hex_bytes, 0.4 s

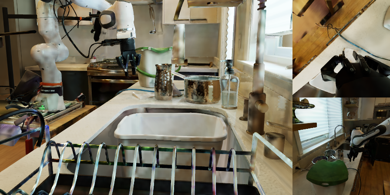R -80 142 1398, 8 100 3, 78 -8 62, 36. Camera 252, 0 19 98, 100 0 0

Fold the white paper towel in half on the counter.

6AC7E596B86282B97295A
